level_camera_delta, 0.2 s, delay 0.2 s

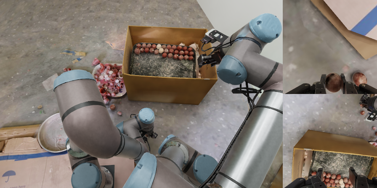R 275 565 499, -15 90 41, -99 -10 -13, 53. L 20 1042 342, 3 100 3, -80 1 60, 30. Camera 1112, -2 85 52, 100 2 0

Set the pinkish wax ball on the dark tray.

R415551563460463552501 L483345557546505460470
